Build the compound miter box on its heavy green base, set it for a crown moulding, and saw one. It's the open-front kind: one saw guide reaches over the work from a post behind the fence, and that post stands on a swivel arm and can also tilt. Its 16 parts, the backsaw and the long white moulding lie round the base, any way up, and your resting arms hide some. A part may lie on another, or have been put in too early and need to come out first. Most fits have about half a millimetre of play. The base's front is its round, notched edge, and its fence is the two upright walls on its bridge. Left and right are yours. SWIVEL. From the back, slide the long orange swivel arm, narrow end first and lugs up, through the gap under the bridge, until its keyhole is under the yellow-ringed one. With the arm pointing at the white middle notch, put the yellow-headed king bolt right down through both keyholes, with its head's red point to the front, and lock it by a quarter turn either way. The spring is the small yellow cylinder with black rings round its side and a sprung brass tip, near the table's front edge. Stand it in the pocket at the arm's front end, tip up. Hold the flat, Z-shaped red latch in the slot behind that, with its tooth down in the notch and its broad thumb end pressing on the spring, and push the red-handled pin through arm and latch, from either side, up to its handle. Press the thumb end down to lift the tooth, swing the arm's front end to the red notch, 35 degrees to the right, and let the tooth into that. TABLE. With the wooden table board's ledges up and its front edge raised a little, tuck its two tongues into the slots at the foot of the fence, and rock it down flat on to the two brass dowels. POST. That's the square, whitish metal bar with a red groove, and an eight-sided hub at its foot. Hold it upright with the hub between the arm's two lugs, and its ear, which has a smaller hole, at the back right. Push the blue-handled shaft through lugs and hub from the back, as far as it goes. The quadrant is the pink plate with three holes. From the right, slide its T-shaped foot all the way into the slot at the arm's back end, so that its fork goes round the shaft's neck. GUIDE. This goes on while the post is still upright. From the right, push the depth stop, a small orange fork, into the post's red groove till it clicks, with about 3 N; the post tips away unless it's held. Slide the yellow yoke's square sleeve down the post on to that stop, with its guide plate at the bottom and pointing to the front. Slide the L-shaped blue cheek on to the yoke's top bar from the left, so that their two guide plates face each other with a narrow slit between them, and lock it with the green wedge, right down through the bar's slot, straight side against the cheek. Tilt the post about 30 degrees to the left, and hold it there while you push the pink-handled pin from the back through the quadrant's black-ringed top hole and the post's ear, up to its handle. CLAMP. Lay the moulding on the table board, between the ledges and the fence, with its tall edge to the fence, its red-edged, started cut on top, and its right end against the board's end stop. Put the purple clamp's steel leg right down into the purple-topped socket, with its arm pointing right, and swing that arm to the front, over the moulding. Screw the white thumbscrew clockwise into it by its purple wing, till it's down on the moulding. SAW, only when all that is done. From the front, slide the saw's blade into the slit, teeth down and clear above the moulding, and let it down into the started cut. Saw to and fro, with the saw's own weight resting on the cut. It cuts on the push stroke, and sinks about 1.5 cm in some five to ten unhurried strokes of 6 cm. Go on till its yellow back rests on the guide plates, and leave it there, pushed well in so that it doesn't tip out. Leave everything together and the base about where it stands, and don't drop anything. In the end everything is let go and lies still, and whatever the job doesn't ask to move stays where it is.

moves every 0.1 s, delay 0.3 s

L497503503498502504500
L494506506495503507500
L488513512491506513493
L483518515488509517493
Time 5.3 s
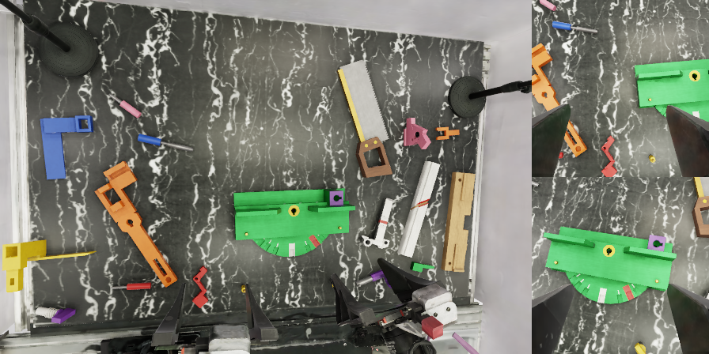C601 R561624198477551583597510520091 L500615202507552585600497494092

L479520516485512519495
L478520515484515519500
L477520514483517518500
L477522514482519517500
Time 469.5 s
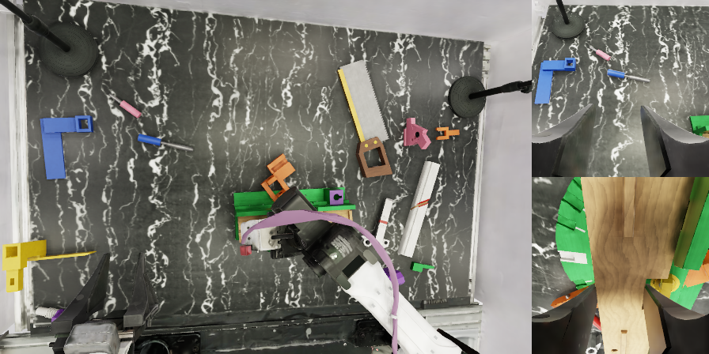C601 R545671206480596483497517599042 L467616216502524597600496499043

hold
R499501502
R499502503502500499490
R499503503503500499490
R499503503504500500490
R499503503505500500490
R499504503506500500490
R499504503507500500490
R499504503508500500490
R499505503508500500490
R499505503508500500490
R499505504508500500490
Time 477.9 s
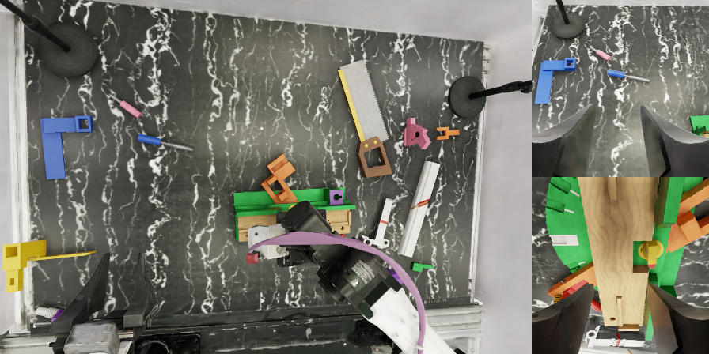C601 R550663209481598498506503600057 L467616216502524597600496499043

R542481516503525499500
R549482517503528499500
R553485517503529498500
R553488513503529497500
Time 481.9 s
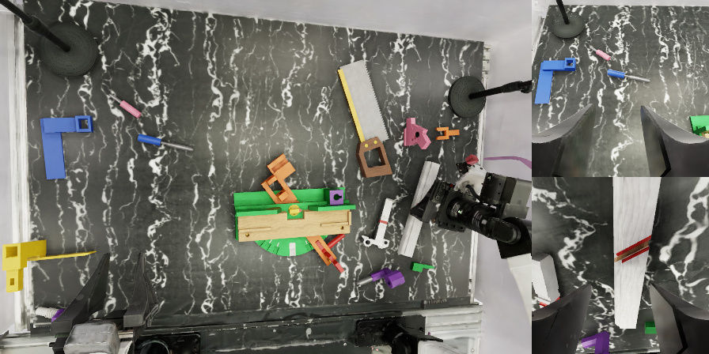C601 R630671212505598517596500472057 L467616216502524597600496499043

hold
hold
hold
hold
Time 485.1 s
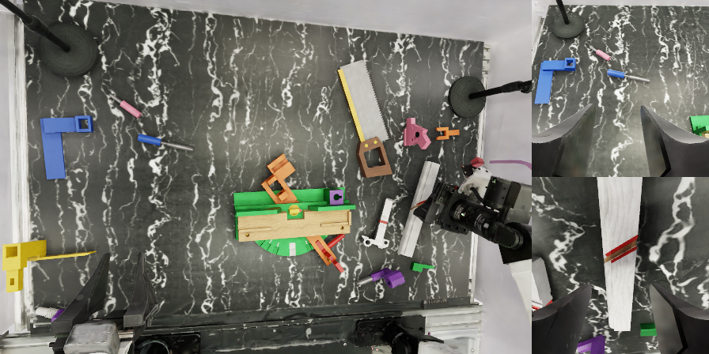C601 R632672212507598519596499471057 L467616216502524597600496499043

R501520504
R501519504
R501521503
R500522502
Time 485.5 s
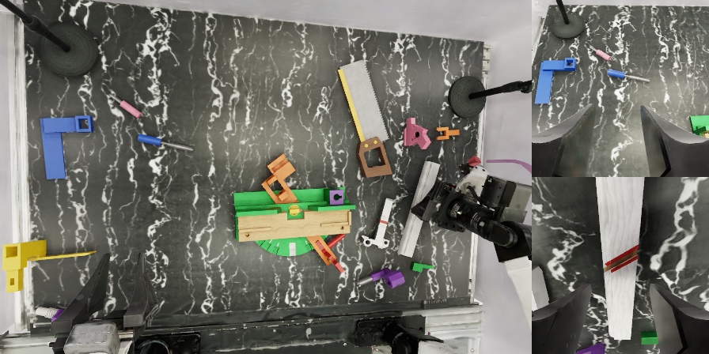C601 R632674212508598520596499471057 L467616216502524597600496499043

R500520502
R500516502
R500513502
R500512501
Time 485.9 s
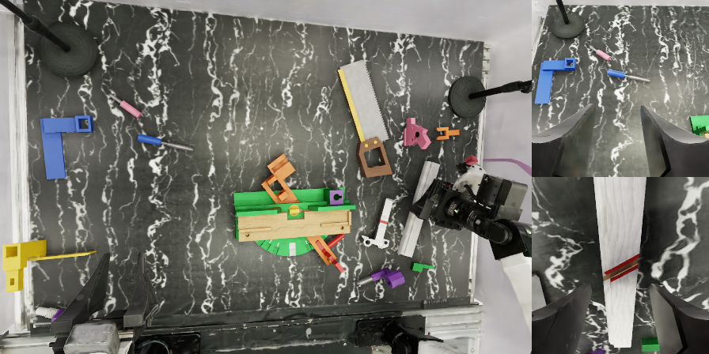C601 R632677213508598520596499471057 L467616216502524597600496499043

R500512500
R500512500
R500511499
R500507499
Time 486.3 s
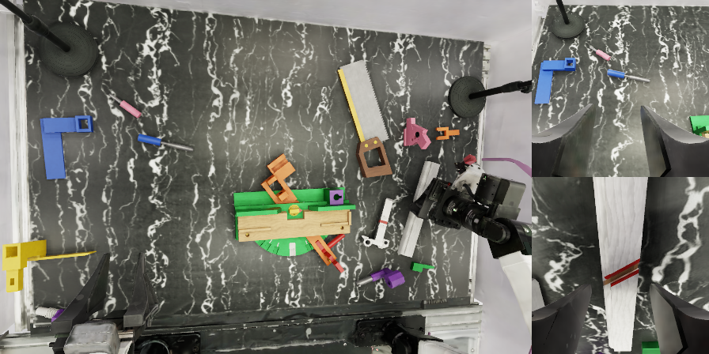C601 R632678213508598521596499471057 L467616216502524597600496499043

R500503500
hold
R500499501501500501460
R500499500500500501460
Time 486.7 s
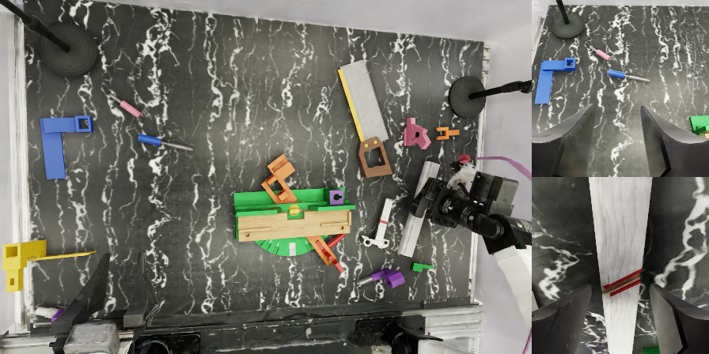C601 R632681213507598518596498471057 L467616216502524597600496499043

R500499500500500501460
R500499500500500500470
R500499500500500500470
R500499500500500500470
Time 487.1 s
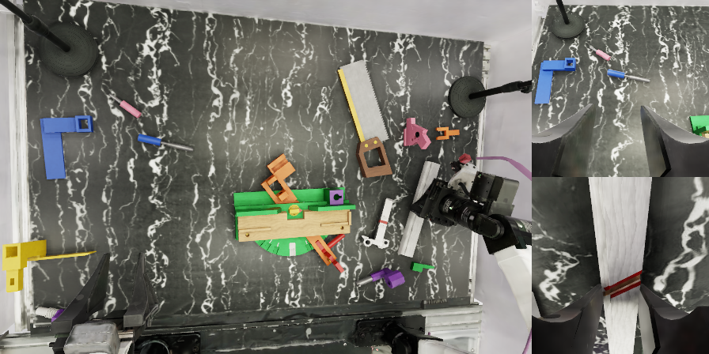C601 R632681213507598519596499470032 L467616216502524597600496499043

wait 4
R499488501
R498477502500499500490
R491459505500494500490
R485442511501490500490
R479440512501486500490
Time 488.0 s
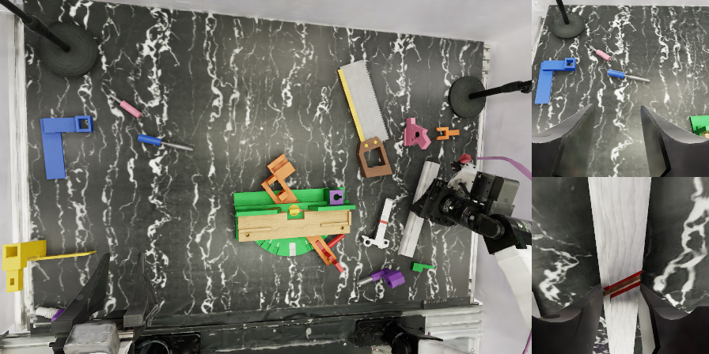C601 R632680213507598518596499470032 L467616216502524597600496499043

R473446509501483500490
R471458502500482500490
R472467497498483500490
R473470499499483500490
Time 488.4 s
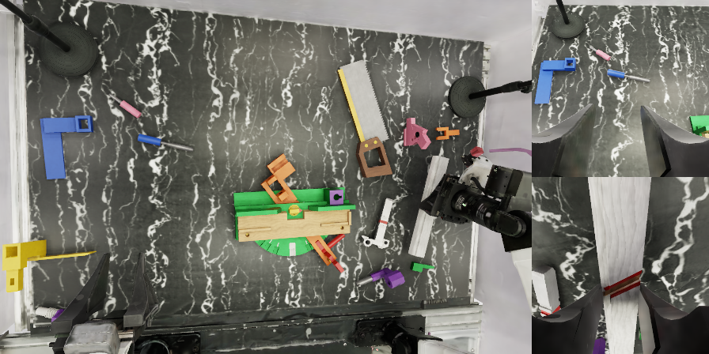C601 R630667219506598520598499479032 L467616216502524597600496499043

R473470504501482500490
R468471506501479500490
R463474506501476501490
R457477506500473501490
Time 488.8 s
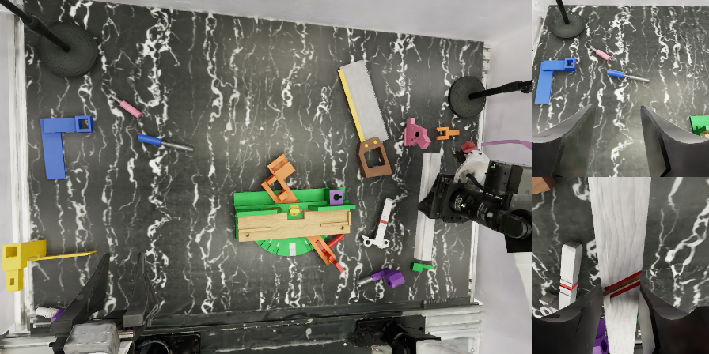C601 R623661219503598518600498494032 L467616216502524597600496499043

R454481504498471501490
R452485502498470500490
R452485501498470500490
R451486498498470500490
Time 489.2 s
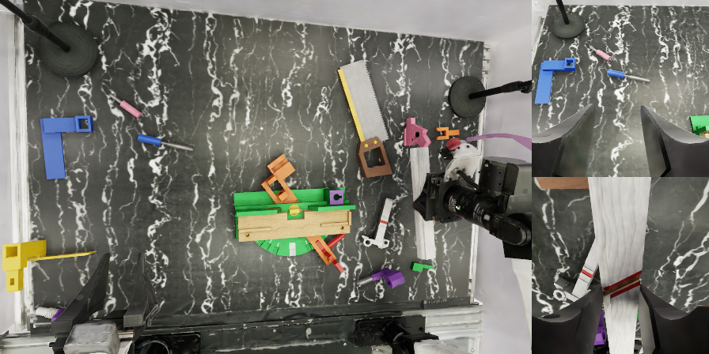C601 R612654222498598520598498517032 L467616216502524597600496499043

R451485498499470500490
R451487495499470500490
R451489492499469500490
R451490490498469501490
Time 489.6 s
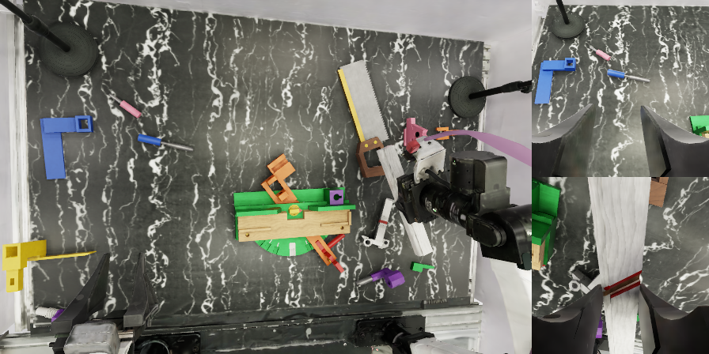C601 R598651224493598518590498545032 L467616216502524597600496499043

R451491490499469501490
R451492488499470501490
R451493486499470501490
R465494488499478501490
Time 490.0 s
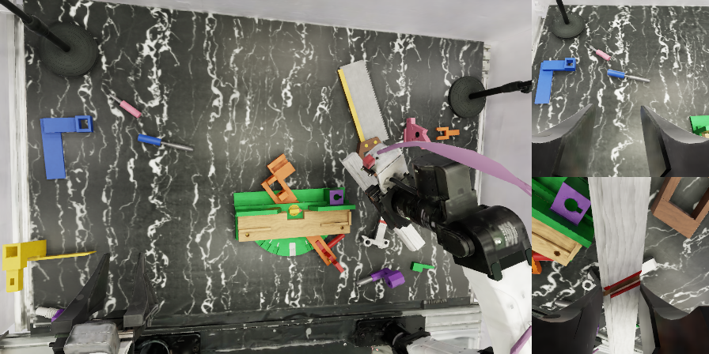C601 R584649223489598514573498569032 L467616216502524597600496499043

R465495487499478501490
R464496485499477501490
R470496488500481501490
R463498485500478502490
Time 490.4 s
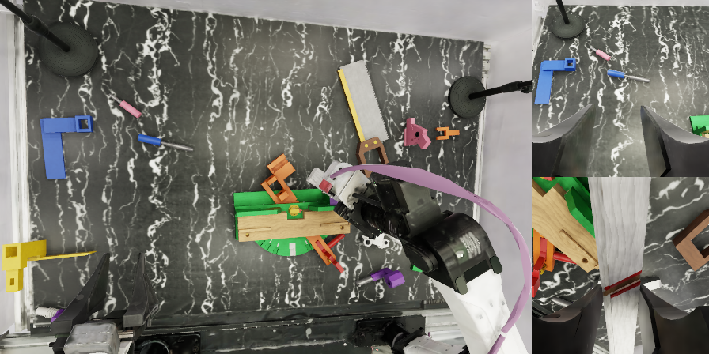C601 R571649220485598510554499584032 L467616216502524597600496499043

R460499482500476502490
R468499486500481502490
R464502484500479502490
R463504482500478502490
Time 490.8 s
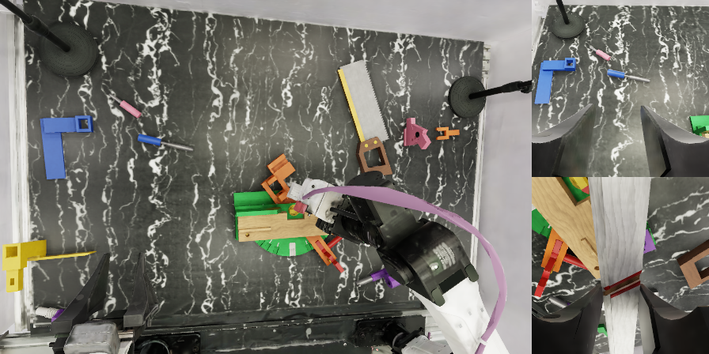C601 R563649217484598507537499593032 L467616216502524597600496499043

R467503486500481502490
R467509487500482502490
R471511490500484503490
R476512493501487503490
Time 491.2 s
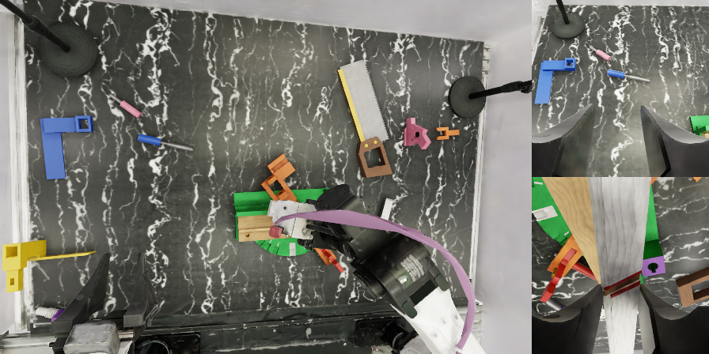C601 R554652213483599503518500598032 L467616216502524597600496499043

R478512493501488503490
R482512493500491502490
R485512495500493502490
R488512497500495502490
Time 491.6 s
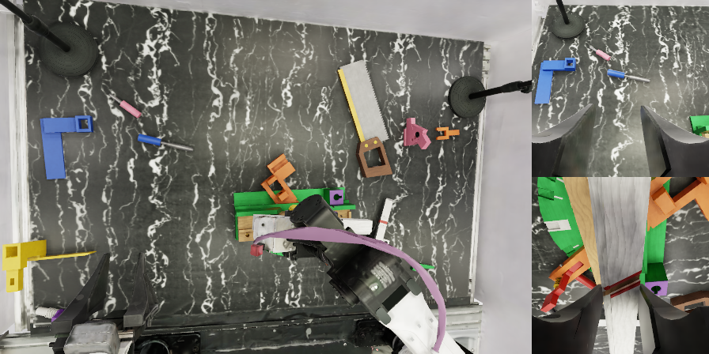C601 R549655211482598501506500600032 L467616216502524597600496499043

R490513497500496502490
R491513497499496502490
R490512497499496502490
R490511497500496502490
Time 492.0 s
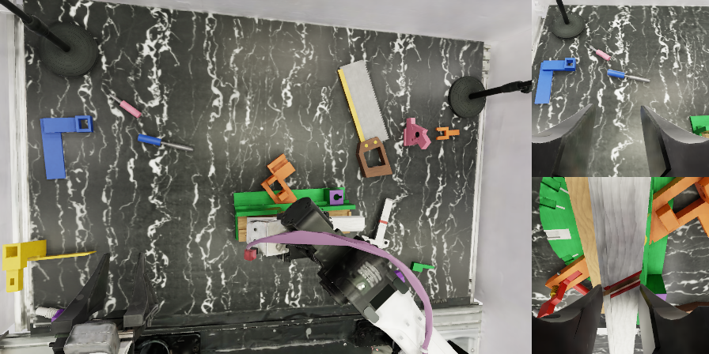C601 R547658211482598501502500600032 L467616216502524597600496499043

R491509497500496502490
R492507496499497502490
R491503496499497502490
R491502496500497502490
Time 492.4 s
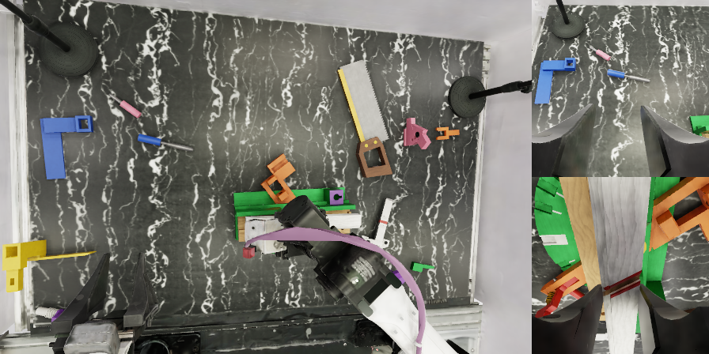C601 R546661211482598500501500600032 L467616216502524597600496499043

R492501495499497501490
R492501496
R493501495
R495500497
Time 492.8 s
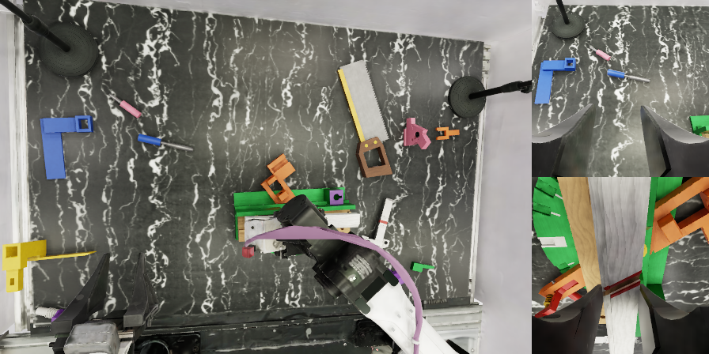C601 R546662211482598501500500600032 L467616216502524597600496499043

R497498499
R499496501
R500497502
R500496502
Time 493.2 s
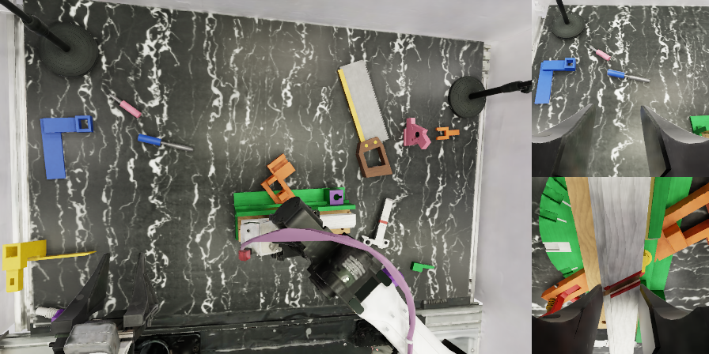C601 R544663210481598498498501600032 L467616216502524597600496499043

R500497502
R500498501
hold
hold
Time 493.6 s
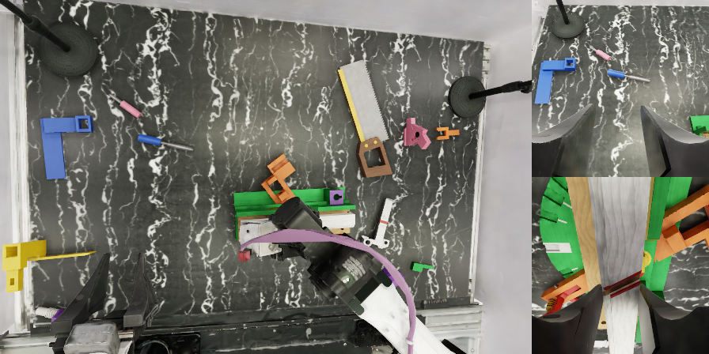C601 R544662210481598499498501600032 L467616216502524597600496499043

R500503501
R500507501
R500511501
R501515502
R502518502
R503519502
R503517502
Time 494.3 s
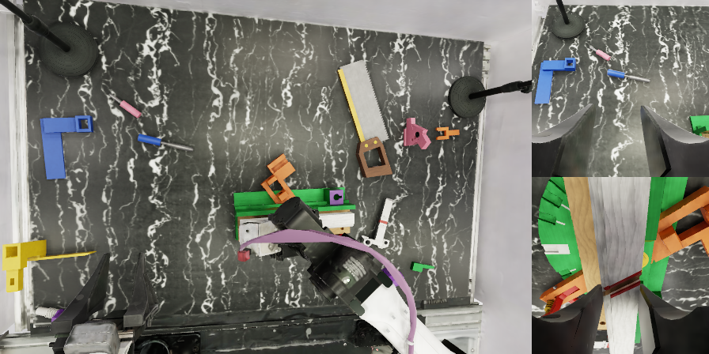C601 R543662211480598500498500600032 L467616216502524597600496499043

R503516503
R503516501
R503517501
R503519501
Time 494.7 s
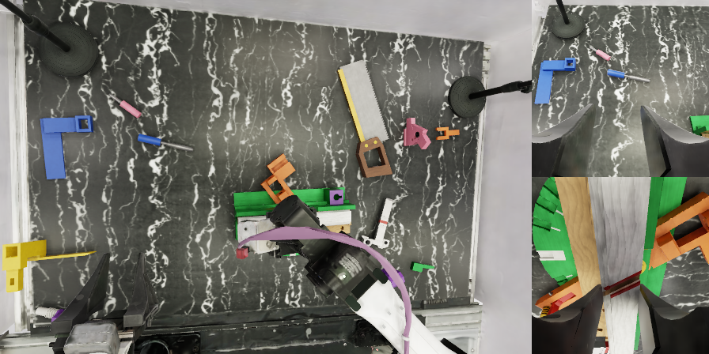C601 R543665211480598500498499600032 L467616216502524597600496499043

R503521501
R503520501
R503516501
R503511501
R503509501
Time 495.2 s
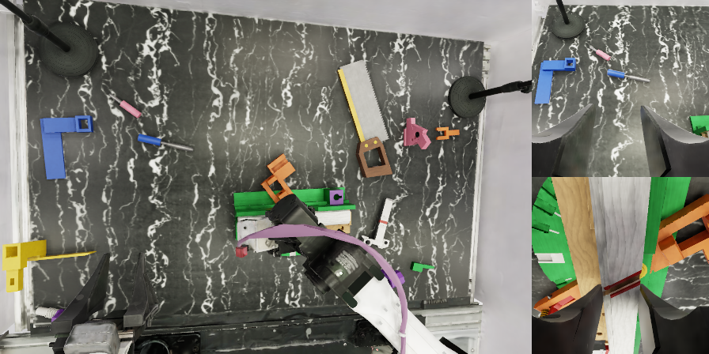C601 R543667211480598499497500600032 L467616216502524597600496499043

R503509501
R503509501
R503508501
R503506501
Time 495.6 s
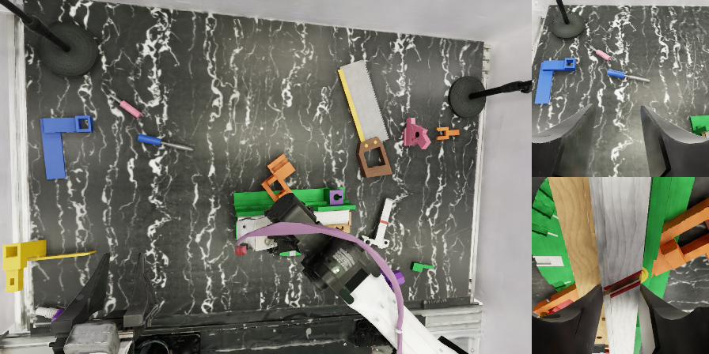C601 R543668211480598499497500600032 L467616216502524597600496499043

R503504501
R503503501
R503503501
R503502501
